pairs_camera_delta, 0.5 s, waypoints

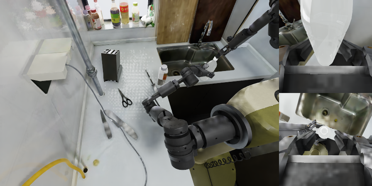R 527 -246 852, -15 32 94, 88 -38 27, 49. L 515 -168 983, 75 -13 65, 54 69 -48, 62. Camera 1008, 0 -57 -82

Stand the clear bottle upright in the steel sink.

R: position x=-12 y=+14 z=+40 rotation rx=-0.1 ry=-0.1 rz=-0.2 grip=+1 | L: position x=+0 y=+0 z=+0 grip=-40
